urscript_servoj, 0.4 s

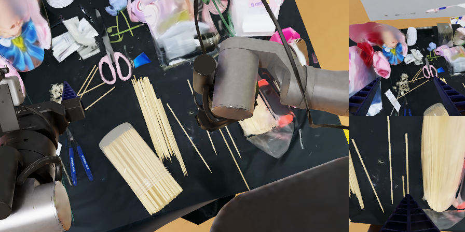R joints -46 -33 52 -97 -50 93 -32, 300 -112 42, 0 0 -100, 7 -100 0, 1. L joints -8 8 8 -138 15 84 92, 437 216 244, 80 -13 -58, -15 -99 3, 103. Camera 155 60 1009, 20 -7 -98, -35 -94 0
servoj([-0.8030, -0.5752, 0.9121, -1.6998, -0.8678, 1.6245, -0.5653]) # right
rq_move(251) # right
servoj([-0.1336, 0.1364, 0.1334, -2.4066, 0.2661, 1.4610, 1.6008]) # left
rq_move(0) # left

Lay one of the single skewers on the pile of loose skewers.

servoj([-0.8383, -0.5232, 0.9124, -1.6482, -0.8738, 1.6218, -0.5540]) # right
rq_move(255) # right
